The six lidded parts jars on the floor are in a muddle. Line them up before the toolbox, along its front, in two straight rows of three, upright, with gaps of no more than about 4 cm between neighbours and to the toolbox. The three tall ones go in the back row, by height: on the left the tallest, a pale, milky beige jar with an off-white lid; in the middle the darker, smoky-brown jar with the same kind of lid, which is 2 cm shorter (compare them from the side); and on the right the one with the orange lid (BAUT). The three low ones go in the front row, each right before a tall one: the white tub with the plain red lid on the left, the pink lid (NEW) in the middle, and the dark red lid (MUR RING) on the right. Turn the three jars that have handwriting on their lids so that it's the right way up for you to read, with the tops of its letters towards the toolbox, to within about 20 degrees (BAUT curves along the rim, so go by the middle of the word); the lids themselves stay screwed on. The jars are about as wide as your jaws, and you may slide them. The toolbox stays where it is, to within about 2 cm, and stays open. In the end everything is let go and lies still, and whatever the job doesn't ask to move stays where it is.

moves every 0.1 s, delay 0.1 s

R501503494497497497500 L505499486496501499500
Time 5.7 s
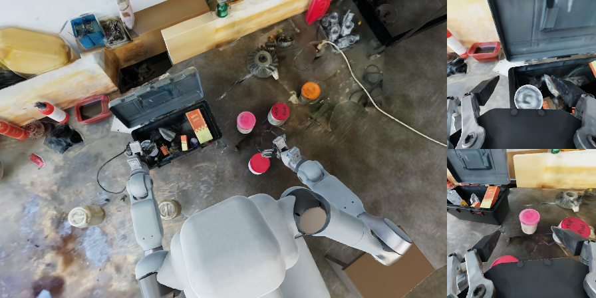C579 R550813328447556563577502564102e631723216 L403815329479558579597501525101e439771180

R503507489494494494500 L511497472491501497500
R503506489494494494500 L511495470491501498500
R503506489494494494500 L512494471491502499500
R502507487493494493500 L516497467489503499500e425455483
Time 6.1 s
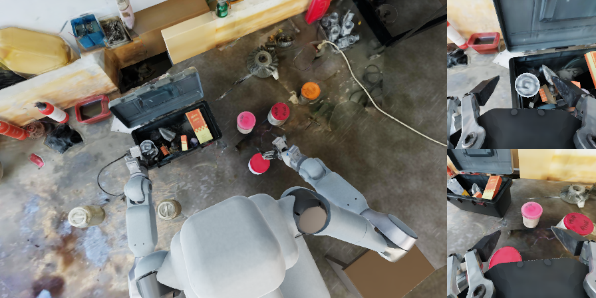C579 R551816324447566554572501569102e634719220 L407814317483569570597499525101e426763174

R503507487493493493500 L516495467489503499500e437455490
R501503491496495496500 L511495481494503500500
R502505492496495495500 L510496480494503500500
R503509488494494493500 L513498471491502497500
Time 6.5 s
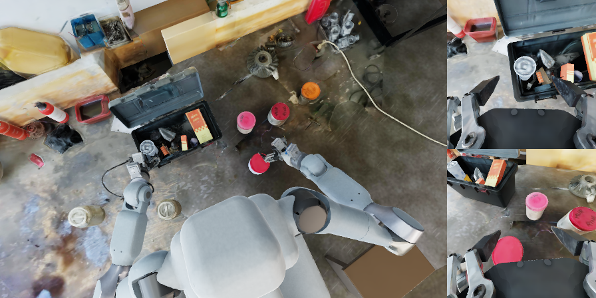C579 R552819319449574544567501575102e637716225 L412814306486578562597500522101e405749171

R503509487494493492500 L514497467490502498500e465464499
R501505491496495495500 L509497480494502500500
R500506490496495495500 L510499479493502499500
R502510487495494493500 L512501471491501498500e482477501
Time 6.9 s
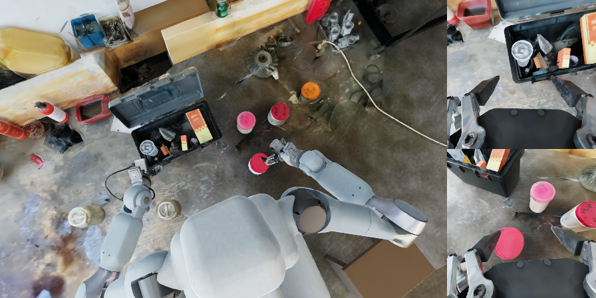C579 R554823315454582534561501579102e639713231 L416814295490585552598499521101e396739170

R502510486495493492500 L513500467490502498500
R500506491496495495500 L509500479493502499500
R500507491496495495500e504491526 L508501479493501499500e487482504
R502511488496494492500e504489534 L511504471491501498500e486479504
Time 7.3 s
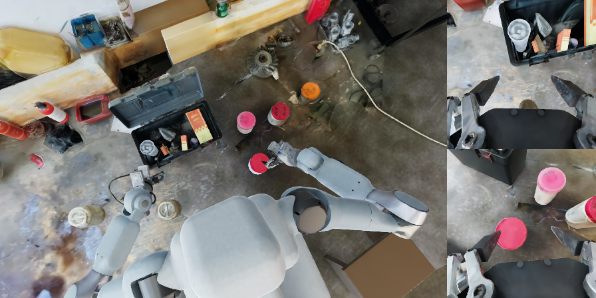C579 R554826311459588526555501584102e640711239 L420814284493591541598499520101e391732170

R503513485495492491500 L513504467490502498500
R499508489496495495500 L509502479494501499500
R500508491497495494500 L508503479494501499500e491486506
R503512488496494492500e498494535 L511507470490501498500e489483507
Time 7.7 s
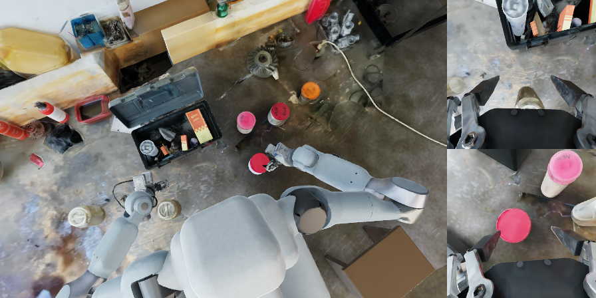C579 R556831306467593517548500588102e641709250 L425816273496595530598499518101e387726171

R502513487496493491500e497494539 L512507466489502499500
R502509491497495494500 L508504480494502499500
R500508491497496496500 L509505479493501499500
R502508492498496495500e496503516 L510508472491501499500e493490508
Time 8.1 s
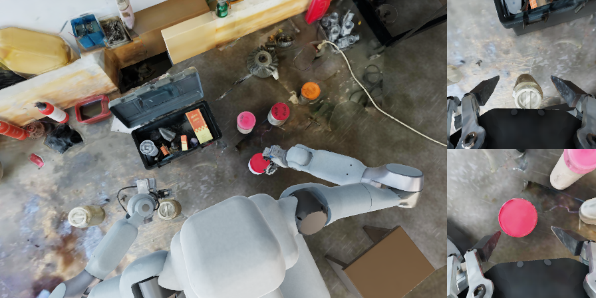C579 R557835302475596511541500591102e640708260 L428819262497598518598499517101e384722173

R501508493498496495500e496503517 L511507473492502498500e492489508
R502507494498496495500 L507505477493501499500
R500504497499498498500 L503503488496500500500
R499501499 L504503491497501499500
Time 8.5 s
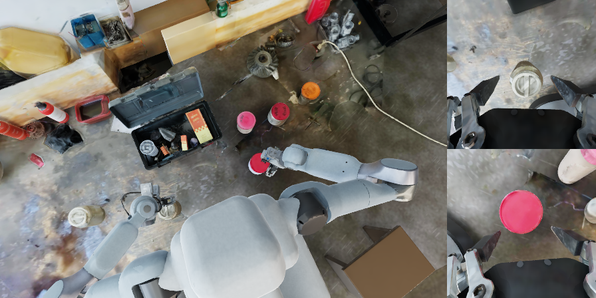C579 R557837300481598508537500593102e639709264 L431821253499600508599499516101e382719175

Re499492513 L505503489496501499500e494492508
Re498491516 L504504488496500500500e493491510
L501503491497501501500
L502502492
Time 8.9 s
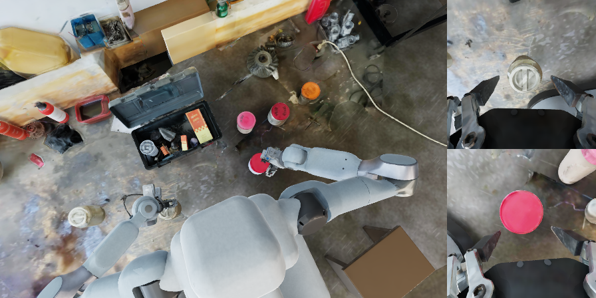C579 R557837300480598507537500593102e639708267 L433822249500600504599499515101e381718177

L502502493498500499500
Re498493513 L502502493
Re498492514 L502503492497500500500e495494507
L502502493e495493509
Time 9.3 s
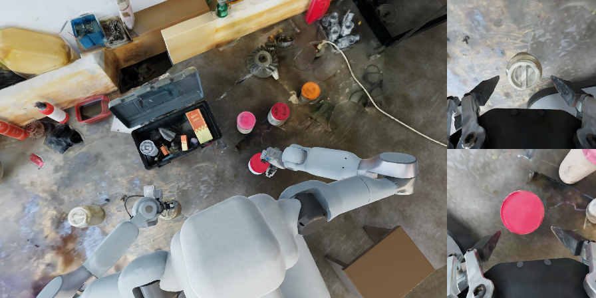C579 R557837300480598507537500593102e638707269 L435823246501600501599499515101e381717178

L499501498
L498500499
hold
hold
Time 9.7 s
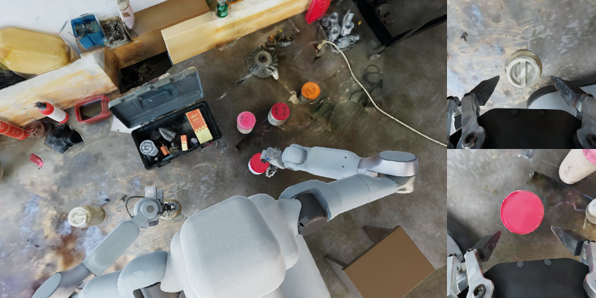C579 R557837300480598507537500593102e638706270 L435823245501600500599499515101e380716179

hold
hold
hold
hold
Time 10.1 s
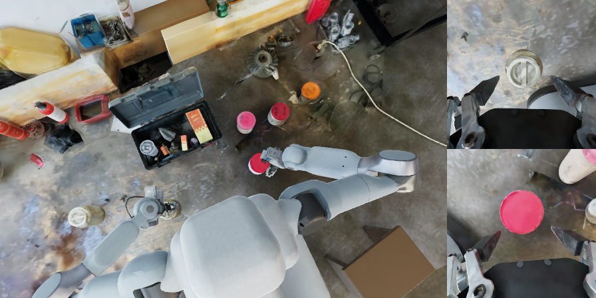C579 R557837300480598507537500593102e638706270 L435823245501600500599499515101e380716179

L500505498
L500510495
L500514494
L501515495
L501513498e498500508
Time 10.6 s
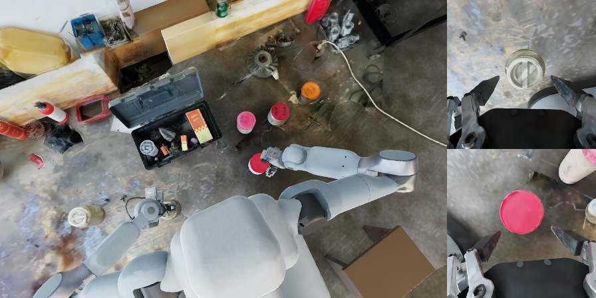C579 R557837300480598507537500593102e638706270 L434827245500600501599500515101e380717180

L501511498e497498509
L499507500
L500504500
L501501500500500499484
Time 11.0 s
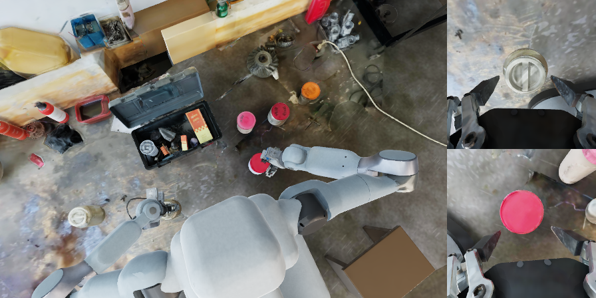C579 R557837300480598507537500593102e638706270 L434830244501600500599499515101e379717182

L501499501500500499484
L499498500500500500473e496494506
L499497500500500500481e496493507
L500497499500500500478
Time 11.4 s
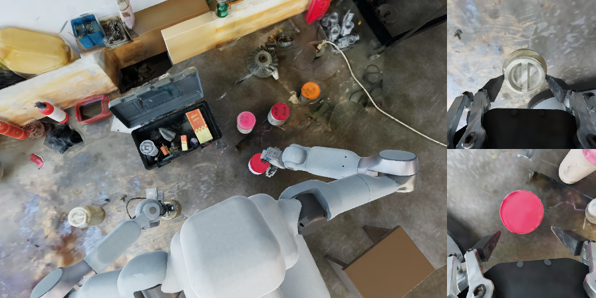C579 R557837300480598507537500593102e638706270 L434830244501600500599499515081e379716182

L501496500500500500480
L501494501500500500481
L501491501500500500481
L501485501
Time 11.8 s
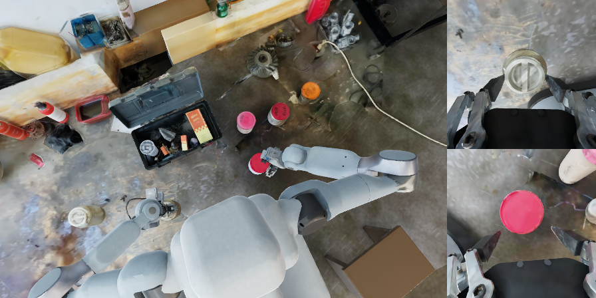C579 R557837300480598507537500593102e638706270 L434828243501600500599500515081e378714183

L501481502e496486501
L501487503e496489503
L500495502
hold
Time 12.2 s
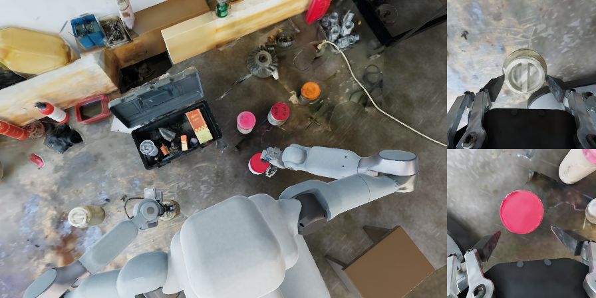C579 R557837300480598507537500593102e638706270 L434823244500600500599500515081e377711184

hold
L502499501
L502499501
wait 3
L507500514
L514500527
L510500523
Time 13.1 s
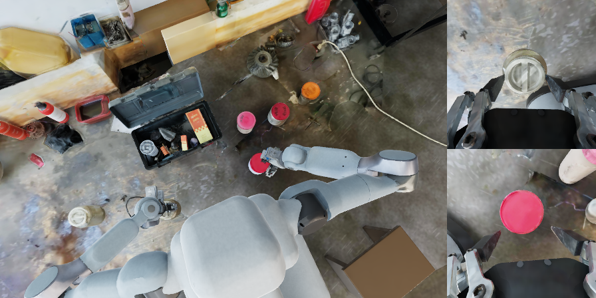C579 R557837300480598507537500593102e638706270 L438823248501600499599499515081e378714187

L508500523
L511501527
L517500535e502514540
L514501534e502508543
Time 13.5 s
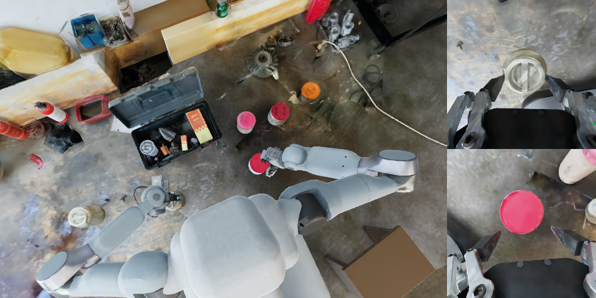C579 R557837300480598507537500593102e638706270 L443823258502600500599498516081e379722199

L513501534
L513501534
L514501534
L514501535e507499543
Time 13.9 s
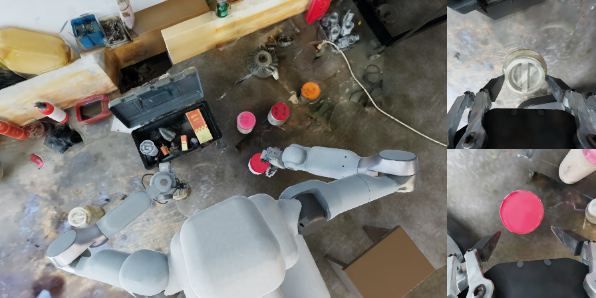C579 R557837300480598507537500593102e638706270 L450824271501600499599499515081e382726215

L514500534e506493545
L512500534
L513501534
L514502533
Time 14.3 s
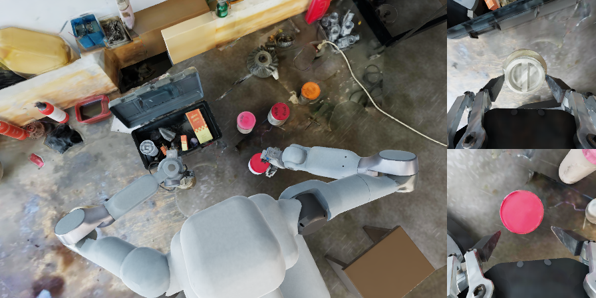C579 R557837300480598507537500593102e638706270 L457824284501600500599499515081e386725231

L513502533e512489539
L512502532e512484540
L505506523
L501511513
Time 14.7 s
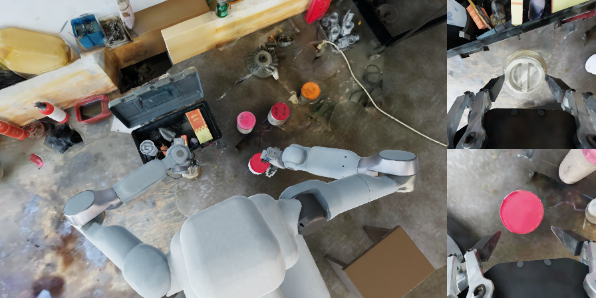C579 R557837300480598507537500593102e638706270 L462824296501600500599499515081e391724243

L500514504e504494511
L501513501e502492511
L497509500
L497506501
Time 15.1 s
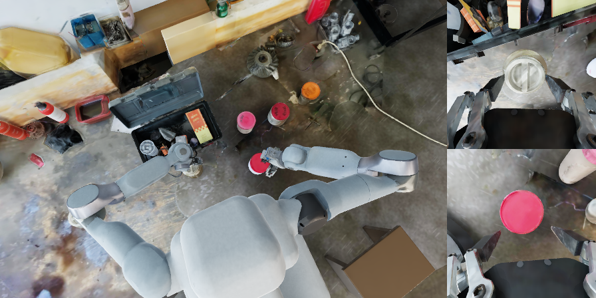C579 R557837300480598507537500593102e638706270 L462829296501600500599499515081e392723247

L499503501500500500521
L501502500500501500521e500496504
L501501500500501500518e500496504
L499501500500500500506
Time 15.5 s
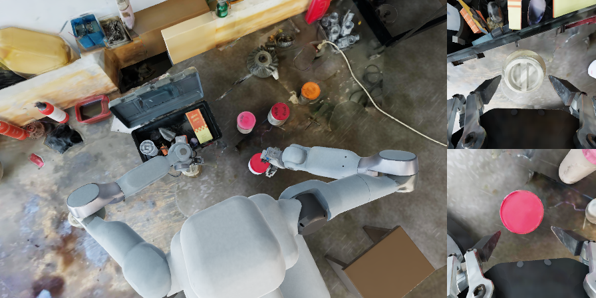C579 R557837300480598507537500593102e638706270 L462829297501600500599499514099e392722247

hold
L499502498
L499502498
L499498499
L500494500
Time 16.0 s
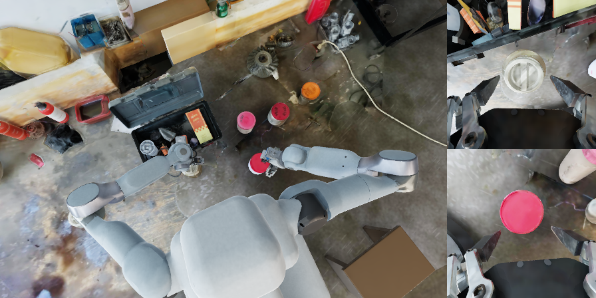C579 R557837300480598507537500593102e638706270 L462830297501600500599499515100e392721248

L500482500
L500473502e494480505
L500480504e496483505
L499493503
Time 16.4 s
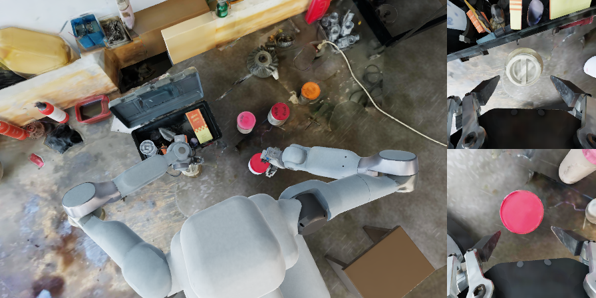C579 R557837300480598507537500593102e638706270 L462822297501600500599499515100e391718248

hold
hold
hold
R499504497
R498507495
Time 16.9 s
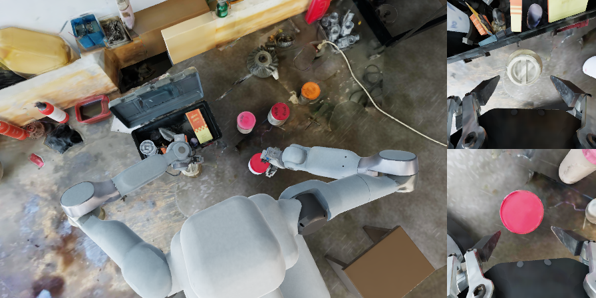C579 R557838300480598508537500593102e638707270 L462822297501600500599499515100e391716248

R498510495
R500511498
R501515499e496511502
R501519499e495513503
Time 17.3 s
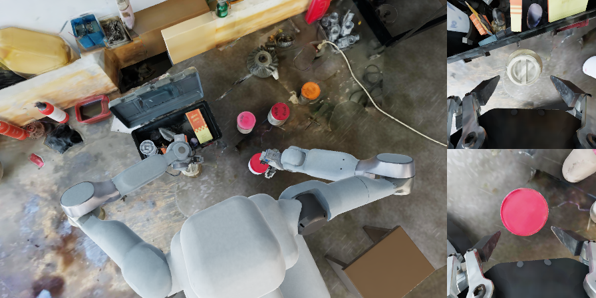C579 R557842299480598508537500593102e638711268 L462822297501600500599499515100e391716248

R500518500
R499516500
R493510502
R487505504
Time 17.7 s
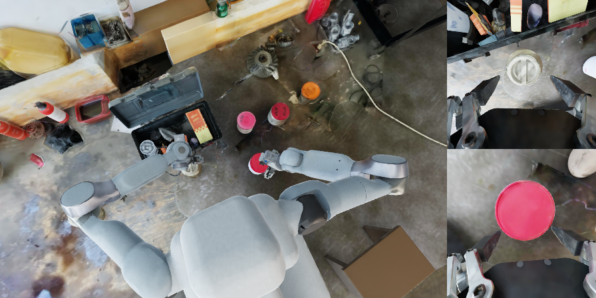C579 R556848299481598507537500593102e636715269 L462822297501600500599499515100e391716248

R489502504e495507508
R495501502e497500511
R501501501500500499470
R500500501500500499470
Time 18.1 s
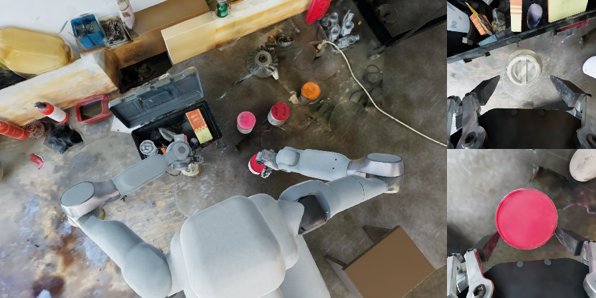C579 R553848300480598507537500593096e635718270 L462822297501600500599499515100e391716248

R500500500500500500476
R500501500500500500476
R500501500500500500476
R500497500
R500493500
R500483500
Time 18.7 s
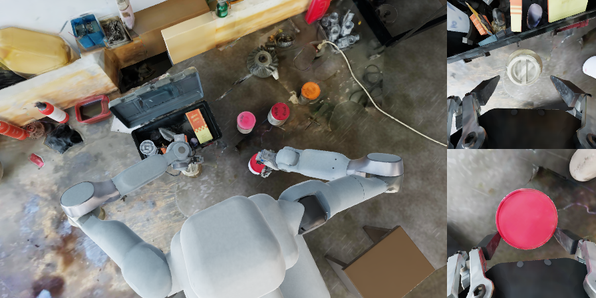C579 R554848300481598507537501593096e635716271 L462822297501600500599499515100e391716248

R498475501
R497482502e502483510
R496493501e500492507
R497498500
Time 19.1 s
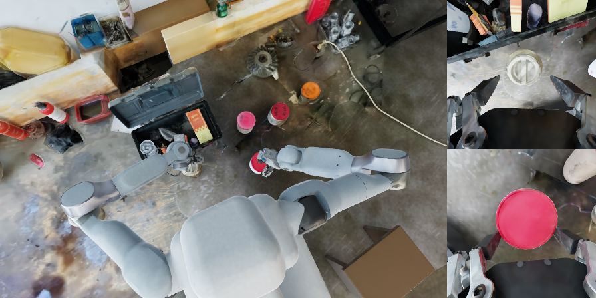C579 R554842300481598507537500593096e636711273 L462822297501600500599499515100e391716248

R497498500
R497498501
R497498501
R498498500
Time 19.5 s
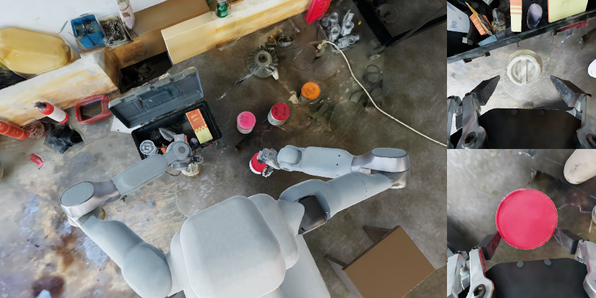C579 R554842300481598507537500593096e636711273 L462822297501600500599499515100e391716248

hold
hold
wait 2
R488500495 L487498493
R476500489 L473495487
